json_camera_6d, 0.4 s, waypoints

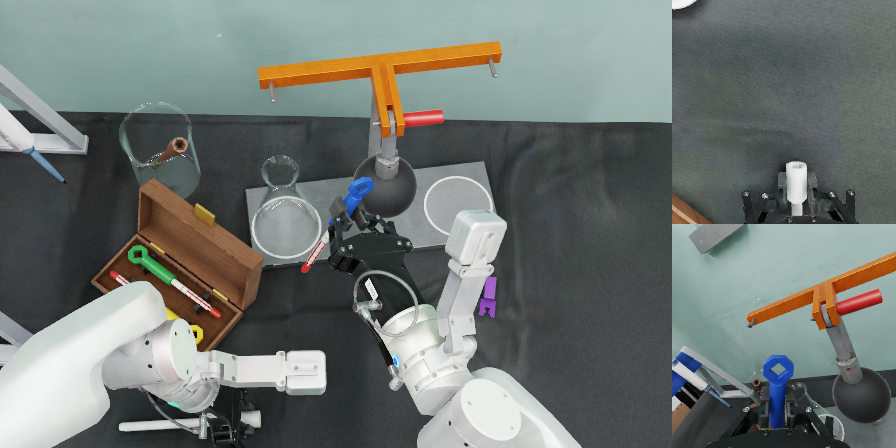R 13 -12 934, -40 -77 50, 82 -5 57, 13. L -112 234 1114, 29 42 86, 3 89 -45, 19. Camera 1126, 0 -45 -89
{"right": {"position": [0.013, -0.012, 0.934], "rotation": [0.415, -0.637, -0.650, 0.817, -0.053, 0.574], "gripper": 0.013}, "left": {"position": [-0.112, 0.234, 1.114], "rotation": [0.957, -0.158, -0.245, 0.032, 0.893, -0.449], "gripper": 0.019}}

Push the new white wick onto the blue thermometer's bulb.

{"right": {"position": [0.013, -0.012, 0.934], "rotation": [0.413, -0.638, -0.650, 0.818, -0.053, 0.572], "gripper": 0.000}, "left": {"position": [-0.088, 0.157, 1.062], "rotation": [0.721, -0.428, -0.545, 0.171, 0.872, -0.458], "gripper": 0.007}}
